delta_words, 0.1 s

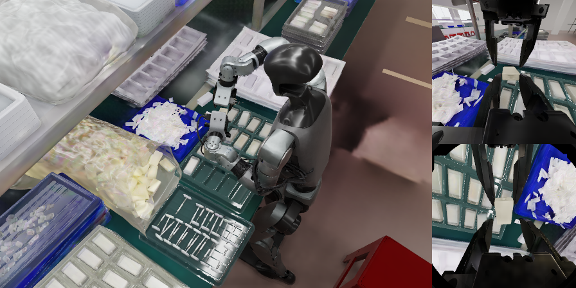R 25 936 874, -10 99 -12, -97 -7 24, 46. L 20 945 833, 19 14 97, 98 4 -20, 28. Camera 1070, 0 80 60, 100 0 0

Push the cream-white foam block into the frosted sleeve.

R left 4 up 7 away 34 tipaway 3 cw 6 tipleft 6 close 3 L right 0 close 28
